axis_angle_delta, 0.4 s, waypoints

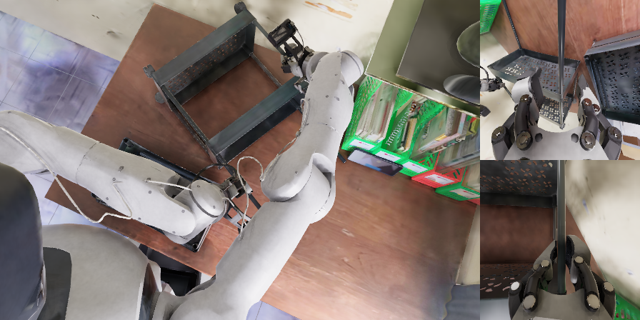R 680 -340 198, 55 46 -70, 73 -67 13, 13. L 264 -252 252, 32 -27 -91, -66 63 -41, 50. Camera 156 -277 1070, 22 3 -98, 14 -99 1

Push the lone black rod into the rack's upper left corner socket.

right position: -11.7 -9.2 0.1; rotation: -0.02 0.00 -1.00 26.6; gripper: 0.0
left position: 3.0 12.5 3.1; rotation: 0.11 0.68 0.72 16.3; gripper: 5.0
